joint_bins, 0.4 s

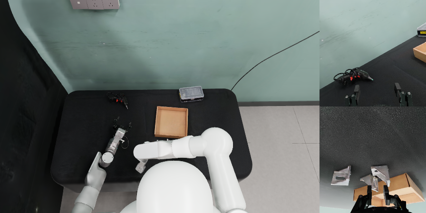R joints 96 -7 -125 -81 -1 43 69, 427 7 68, 39 -31 -87, 64 76 2, 23. L joints -11 34 26 -80 -14 -8 1, 579 224 96, 95 -30 -12, -32 -89 -33, 70. Camera -5 44 1288, 50 -3 -87, -3 -100 2

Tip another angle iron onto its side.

128 122 123 135 128 117 124 89 128 128 128 128 128 128 128 255
